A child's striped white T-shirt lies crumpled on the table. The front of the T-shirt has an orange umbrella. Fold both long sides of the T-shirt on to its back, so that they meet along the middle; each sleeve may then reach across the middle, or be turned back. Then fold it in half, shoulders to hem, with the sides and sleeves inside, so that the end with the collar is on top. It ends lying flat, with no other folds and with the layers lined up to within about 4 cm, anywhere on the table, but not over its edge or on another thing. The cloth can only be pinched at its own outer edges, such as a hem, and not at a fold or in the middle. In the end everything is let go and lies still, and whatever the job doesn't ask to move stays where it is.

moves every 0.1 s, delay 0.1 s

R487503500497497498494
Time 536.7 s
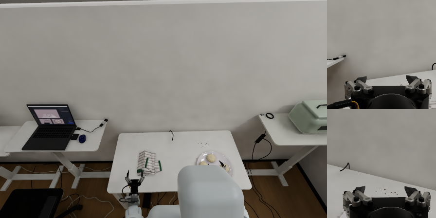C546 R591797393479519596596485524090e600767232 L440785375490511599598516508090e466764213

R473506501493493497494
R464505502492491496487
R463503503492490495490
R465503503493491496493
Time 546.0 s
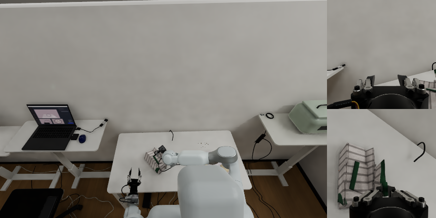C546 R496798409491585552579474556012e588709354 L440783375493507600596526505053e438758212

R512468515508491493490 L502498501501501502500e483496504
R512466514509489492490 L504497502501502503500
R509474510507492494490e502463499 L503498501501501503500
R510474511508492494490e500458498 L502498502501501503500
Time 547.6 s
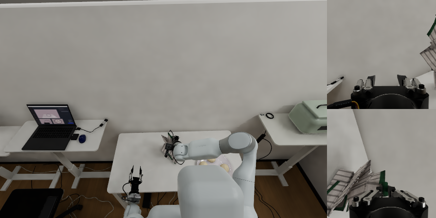C546 R510757425486560579529427561012e590657346 L443780378497501600592539502051e431758216

R511468512506492488490 L504497503501501504500
R510467512506493490490 L503497503501501503500
R510468511509493491490e491472482 L505497504501501502500
R512466512513492491490e491473481 L507498505501501503500
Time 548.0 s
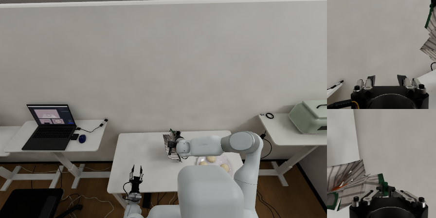C546 R513746429485556582513419557012e587645340 L445779379498500600591542502051e431759217

R508477508509494494490 L505499503
R508478507508495493490 L506499504501501502500
R508472509511493490490 L509498507502501503500
R509468510513493487490 L510498508502501504500
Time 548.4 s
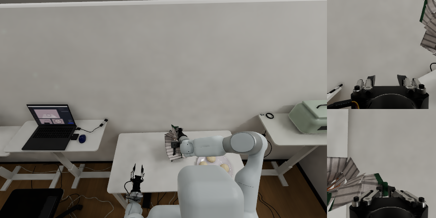C546 R516736433482545587499411546012e585638335 L447778381500498600589545501051e431760218

R509472509512495485490 L510499508502501503500
R508473508511495484490 L511498509502501503500
R507473508511495484490 L512498509502501504500
R508472508510496483490 L514498510502501504500
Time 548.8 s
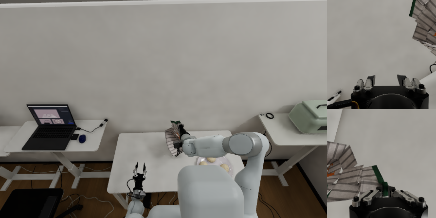C546 R519725437482534592478407529012e581632330 L451777384501496600587550501051e432763222

R507471508509496482490 L515499511502501504500
R507468509507496481490 L517498513502501504500
R508467509506497480490 L518498514502501504500
R508465510505498480490e484483477 L518497514502501504500
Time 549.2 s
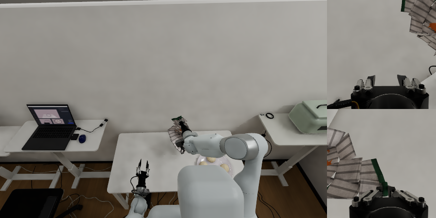C546 R523715439484528595454413518012e573625323 L457776389503493600583555501051e433767227

R507466509503498481490e490486479 L517498513502501504500
R505476507503499490490 L511499508e496504511
R504478506500500490490 L510499507501501502500e495503511
R505482505496501487490 L511499508501501503500
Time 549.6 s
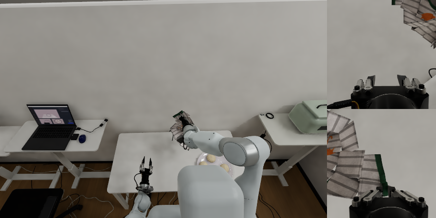C546 R525706442488529595436425515012e569620316 L463775393504491600581559502051e434770232

R503474506498500488490e502492487 L510499507
R502478505499499492490e510496494 L508500506501501502500
R503484505500499495490 L507499505
R503486505500500495490 L506499505
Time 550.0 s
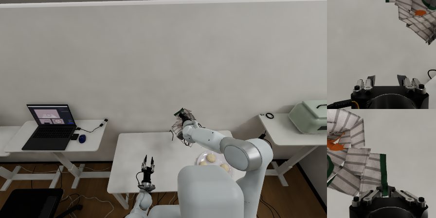C546 R526700443492535593425436517012e569618312 L466775395506490599579561502051e434772235

R504488503500500495490e512500500 L506500504501501501500e495501507
R502488503501499495490e519502503 L506500504e494501508
R503490503500500497490 L505500503501500502500
R503491503500500497490 L505500503
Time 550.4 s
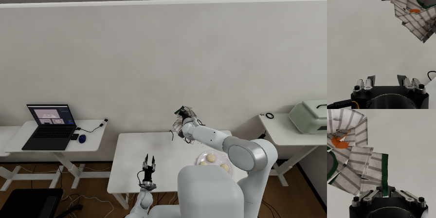C546 R527696444493536593420442516012e572618311 L468775397506489599578562502051e433772237

R501491503500499497490e515503503 L504501503
R502494502e516504505 L502500502
R502497502 Le496499502
R502498501 Le496499501
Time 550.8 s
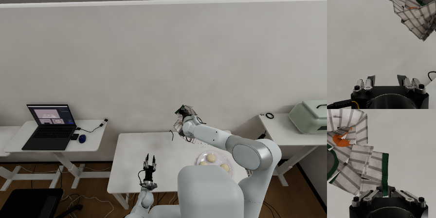C546 R527695445493537593418445516012e576618312 L469775398506489599578563502051e433773238

R501498501
R501498501
R501498501
hold
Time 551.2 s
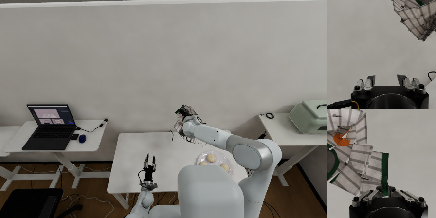C546 R528694445493536593418444516012e576618312 L469775398506489599578563502051e433773239

hold
hold
hold
hold
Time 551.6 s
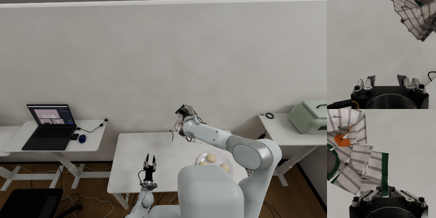C546 R528694445494536593418444516012e576618312 L469775398506489599578563502051e433773239

hold
hold
hold
hold
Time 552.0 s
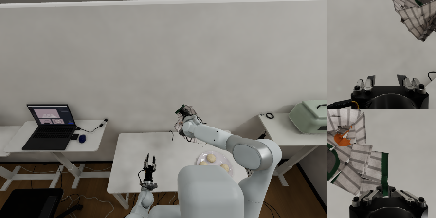C546 R528694445494536593418444516012e576618312 L469775398506489599578563502051e433773239

hold
hold
hold
hold
hold
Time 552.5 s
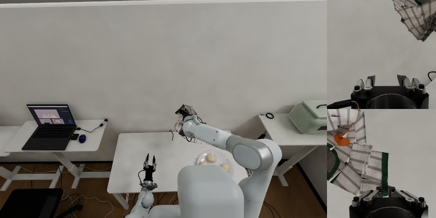C546 R528694445494536593418444516012e576618312 L469775398506489599578563502051e433773239

hold
hold
hold
hold
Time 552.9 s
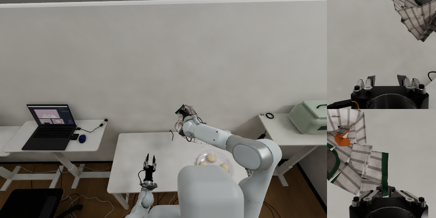C546 R528694445494536593418444516012e576618312 L469775398506489599578563502051e433773239

hold
hold
hold
hold
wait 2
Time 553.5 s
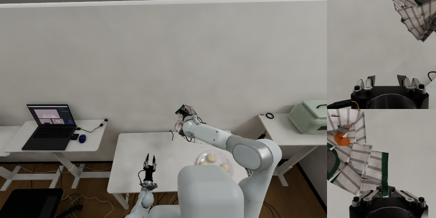C546 R528694445494536593418444516012e576618312 L469775398506489599578563502051e433773239

hold
L504499500497501496500
L508497501493502491500
L513492501491503487500
L514489502490503485500
L515489502490503484500
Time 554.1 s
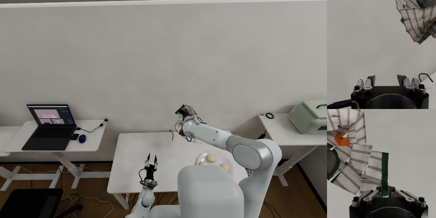C546 R528694445494536593418444516012e576618312 L473775398509500600586551493051e434773239

L515487502490503484500e503503506
L515487502490503485500e501503509
L516486502490504485500
L516488502490504484500
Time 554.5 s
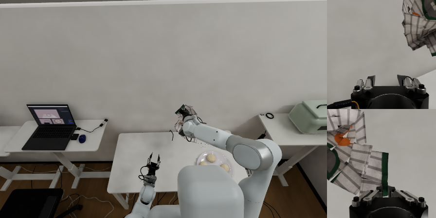C546 R528694445494536593418444516012e576618312 L479773399515514598594528482051e436775241

L514487503490503484500
L514487503489503485500e504506517
L514486503490503484500e499505521
L515486503490503485500
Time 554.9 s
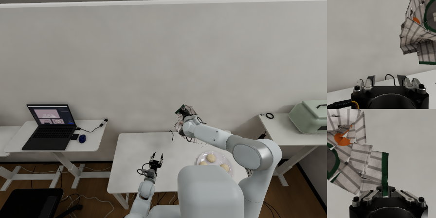C546 R528694445494536593418444516012e576618312 L486770400524526594597501475051e440778247

L516489503490503485500
L517487504490503484495e506506524
L517489504489503484495e472497533
L517488504490503486500
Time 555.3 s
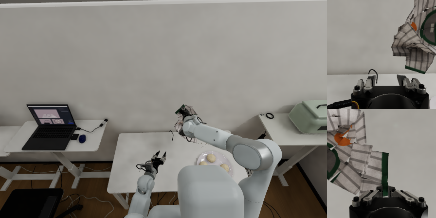C546 R528694445494536593418444516012e576618312 L493767400536534587592473472049e442780256

L519490504490504487500
L522491504489500486500e489497532
L521492505488496487500e506502530
L527490504488495487500
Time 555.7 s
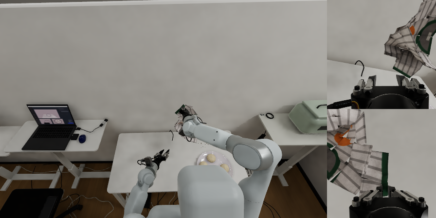C546 R528694445494536593418444516012e576618312 L501764402544539581584450478047e434779269

L527489505488494487500
L529489504488495486500e534506526
L528489505488495486500e526502528
L528490506487494487500
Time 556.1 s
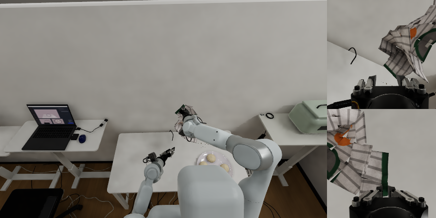C546 R528694445494536593418444516012e576618312 L511761403546545576574432495047e447782279

L531489505487494486500
L533489505487494485500e524497527
L532490505487494486500e514494528
L530491505488494488500
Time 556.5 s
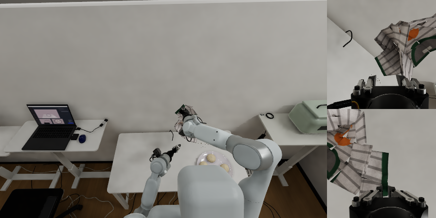C546 R528694445494536593418444516012e576618312 L523757405549550572558420516047e459781289

L533490505488494486500
L520494503492497491500e491492523
L516495503493497494500e492492521
L516495504492496493500
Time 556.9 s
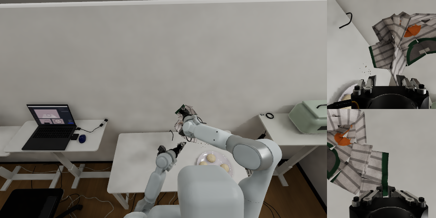C546 R528694445494536593418444516012e576618312 L533755407552552568543415532047e462778299

L522493502493497492500
L511496502496498495500e491494514
L509497501496499496500e486493515
L508498503496498496500
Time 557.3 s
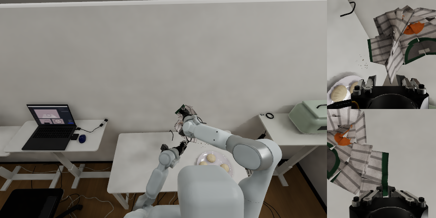C546 R528694445494536593418444516012e576618312 L539753408555553565534415541047e462776305

L510497502497498496500
L509498501497498497500e490493513
L508497501497498497500e483491517
L506497503497499498500
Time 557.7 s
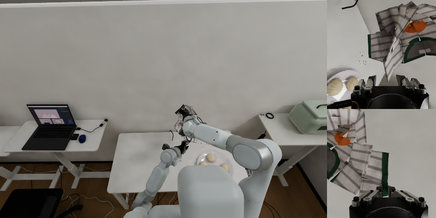C546 R528694445494536593418444516012e576618312 L542752409556553564528416546047e459774309

L508497501497499497500
L506497501498499497500e488493511
L503498501e484493510
L498500502
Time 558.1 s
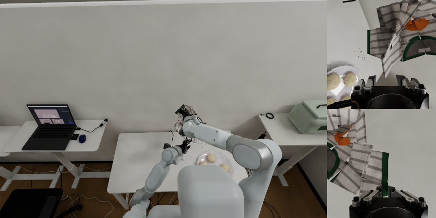C546 R528694445494536593418444516012e576618312 L545751409557553562524416549047e456772312

hold
hold
hold
L502503503500499498500
L504506506500499496500
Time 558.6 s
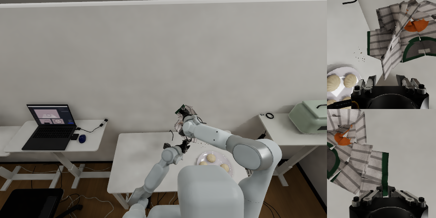C546 R528694445494536593418444516012e576618312 L545751409557553563524416549047e454771313

L506512509499498494500e487499499
L506511510499498494500e483496502
L502511508499498497500
L504507506499499497500
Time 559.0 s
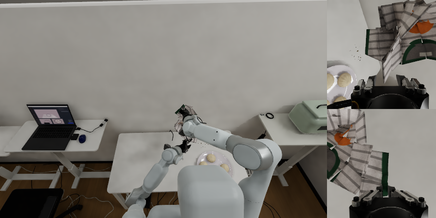C546 R528694445494536593418444516012e576618312 L547754413559549564516415550047e450771313

L504507505499499497500e487495504
L504506505499499497500e482492507
L501506506500498498500
L503505505500499497500
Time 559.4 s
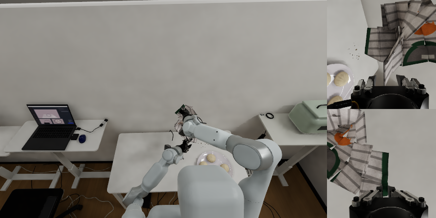C546 R528694445494536593418444516012e576618312 L548756415561546565511414550047e446769314

L503506504500500498478e490495505
L503504503500500500478e487491510
L500502503500499501460
L502500500500500500471
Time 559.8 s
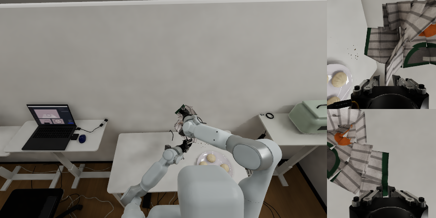C546 R528694445494536593418444516012e576618312 L549758417561545565509414551022e443768315

L501500500500500500484
L501500500500500500489
L500500500500500500489
L500500500500500500489
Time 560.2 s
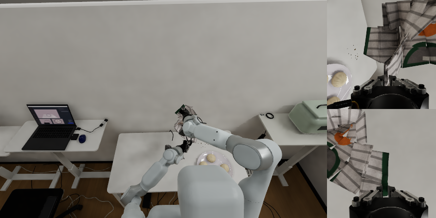C546 R528694445494536593418444516012e576618312 L549758417561545565509414551012e443767316

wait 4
R500501500 L496501498501503504490
R501502499500500501490 L491501495503507508490
R501503500499500502490e518506507 L486501493505510512490
R500504500499500503490e521508509 L484501491506511514490e471479514
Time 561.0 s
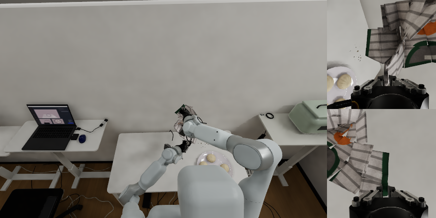C546 R528694445494536593419444516012e577619312 L547759415561548562519414548012e439765317

R499504500499500504490 L483500491506511515490e472477514
R499504500498500503490 L483500492506512516490
R499504500 L484500491506512515490
R499504501499500502490e514508508 L483501492506512515490
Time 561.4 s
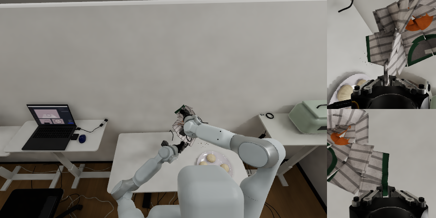C546 R528695445492537593421441517012e582621315 L541760411560557556544418536012e429757322

R499505500499500503490e516509509 L483501491506512515490
R499505501498500504490 L483500492506512515490
R500504501498500503490 L482501493506512515490
R499504500 L482500494506511515490
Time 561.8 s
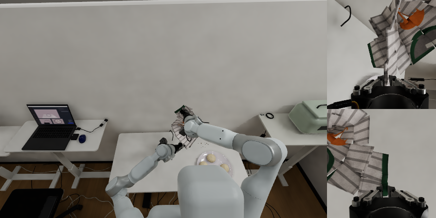C546 R528696446491538592423439518012e586623317 L534762408555566551566428521012e422750325

R499505500499500502490 L481500495505511516490
R498505500499500503490e510508507 L481499496506512515490
R498505501499501503490e512509508 L479499498506512515490
R499506501498501504490 L477501498505513515490
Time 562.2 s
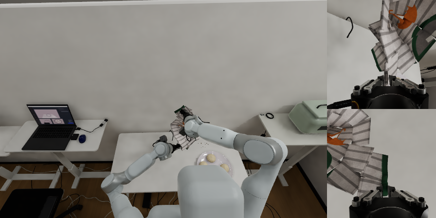C546 R528697446491539592425437519012e589624318 L526763406548574547583444504012e417742328

R498506501497500505490 L476499500504513514490e481467507
R499506501497501506490 L473499502503513514490e478462506
R498506502497501506490 L471498505504513515490
R498507502497500506490 L471498506504513515490
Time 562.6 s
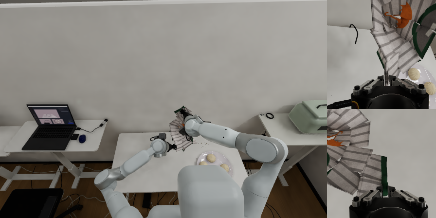C546 R527699446489542590429433522012e592627320 L517763405541581543591462484012e410730330

R498507502497500506490 L471499507503513514490e485466503
R499507501497501506490 L470498508503513514490e476427504
R497507501497501506490 L468497510504513515490
R497507502498501506490 L464496512504513516490
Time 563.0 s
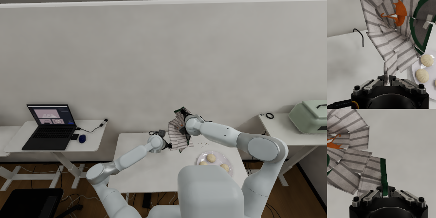C546 R527702447487544589435429526012e595629322 L507763406534586538591480464012e404710331

R498507502498500506490 L463496513504512516490e506391496
R498508502497501506490 L461494515505512517490
R498508502496501506490 L463493515505513517490
R497508502496501506490 L465494514504513516490e529432491
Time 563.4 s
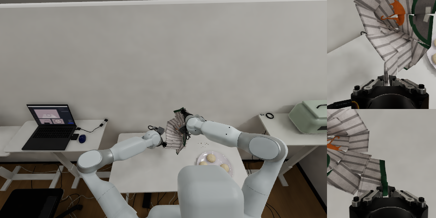C546 R526704448484546587441425529012e597632324 L495762410523590537584501446012e406671330

R499509502496501508490 L463491517503512514490e528444490
R498510502496502508490 L462489520503511513490
R499509502496502506490e500502503 L469491517503507509490
R497508502496501506490e498501502 L473492515502507509490
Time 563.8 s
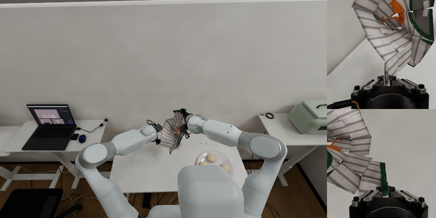C546 R526707449482549585450421535012e599635326 L482759415513592538572518432012e415652327

R497508502496501507490 L472491517502510510490e518479496
R498507502497501506490 L475490518503508509490
R498508502497501506490 L474490519502508509490
R497509502496502507490 L473490519502511510490e520483498
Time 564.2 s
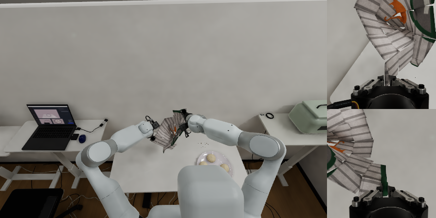C546 R525710449479552583457419540012e600636328 L471756421506592539559528424012e420645326

R498508502496502506490 L476489518503508508490e523481498
R498508502496501507490e500503503 L474487518503508510490
R498509502495501508490e501504503 L472487519502511511490
R500507502497502505490 L479489516502508508490
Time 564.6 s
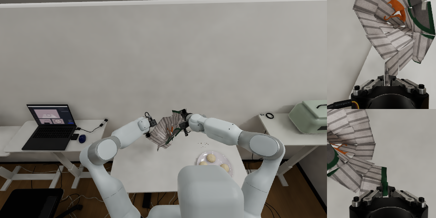C546 R524713450476555580466418546012e601639329 L462752428500591541543537417012e428640325

R499508502497502505490 L479487516502505509490e523488501
R497510502495502507490 L477485518501507512490e529488503
R498509502495502507490 L475483520502506512490
R498509502496502507490 L474482520502504511490
